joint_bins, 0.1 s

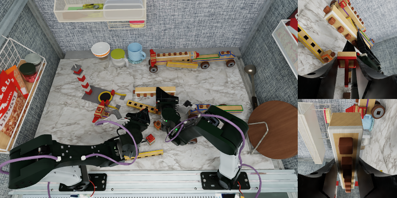R joints 50 110 38 72 52 88, 377 -35 147, 100 -5 1, 1 -5 -100, 32. L joints -70 78 28 39 -66 -66, 253 42 175, 100 -5 -8, 4 -57 82, 31. Camera -117 3 859, 54 1 -84, -1 -100 -2

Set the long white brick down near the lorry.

128 128 128 128 128 128 0 130 124 133 113 132 136 0
